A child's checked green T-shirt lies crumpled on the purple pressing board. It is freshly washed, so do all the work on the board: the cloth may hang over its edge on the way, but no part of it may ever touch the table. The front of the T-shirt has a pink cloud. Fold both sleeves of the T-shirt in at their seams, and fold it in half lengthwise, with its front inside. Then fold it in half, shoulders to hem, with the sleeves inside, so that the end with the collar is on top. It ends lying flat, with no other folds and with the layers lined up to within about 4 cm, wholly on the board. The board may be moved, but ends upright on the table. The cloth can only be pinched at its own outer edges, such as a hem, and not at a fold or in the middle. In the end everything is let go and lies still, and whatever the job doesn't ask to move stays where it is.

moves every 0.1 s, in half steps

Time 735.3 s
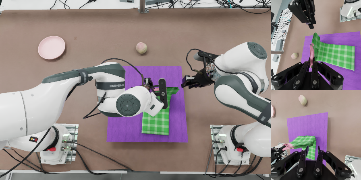C572 R560694318465593502593535496040e649601222 L519693312532585542509541409012e394593254

L472498419524494499490
L473498438523496500490
L474508443526496500490
L474518449528496500490
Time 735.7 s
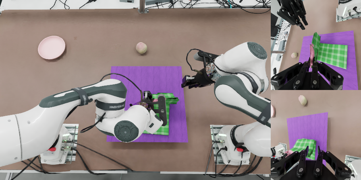C572 R560694318465593502593535496040e649601222 L518694300532582547509546412012e393594244

L476530443531496499490
L478524460527496498490
L479532468528496500490
L481538475528498500490
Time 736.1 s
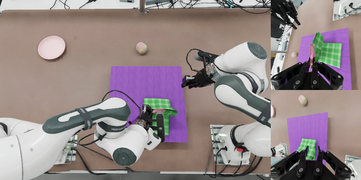C572 R560694318465593502593535496040e649601222 L517700287532578554509554417012e393596235

L485550470530498498490
L486540482527498498490
L490546484527498498490
L492552488527500498490
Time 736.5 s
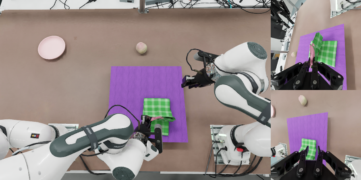C572 R560694318465593502593535496040e649601222 L515709279532574559508560421012e395600226

L495564483527502498490
L495554493524502499490
L497558498525502497490
L500564497525502497490
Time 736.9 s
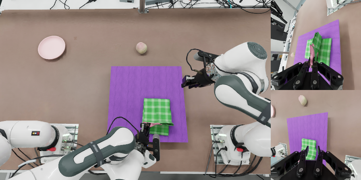C572 R560694318465593502593535496040e649601222 L515717273533570563506565424012e398605218

L501548506521502499490
L503530515517500498522
L506510525512498497522
L509498525508498496522
